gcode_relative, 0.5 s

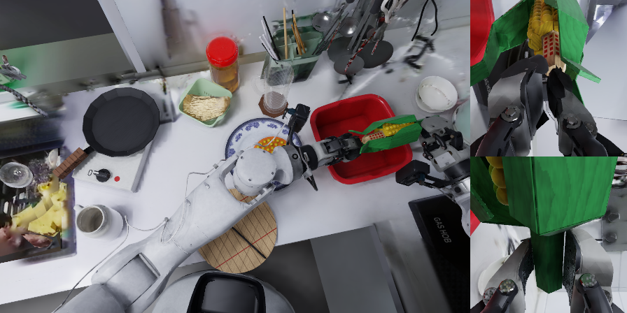R 593 -391 181, 85 53 -8, 16 -11 98, 24. L 510 -229 199, 47 -87 -13, 8 -10 99, 0. Camera 218 -6 841, 32 5 -95, 16 -99 0

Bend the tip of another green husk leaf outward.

T1 G91 G1 X0.0 Y0.0 Z0.0 A0.0 B0.0 C0.0 S0.0
T2 G91 G1 X41.4 Y4.8 Z22.9 A0.1 B-0.3 C-0.1 S0.0
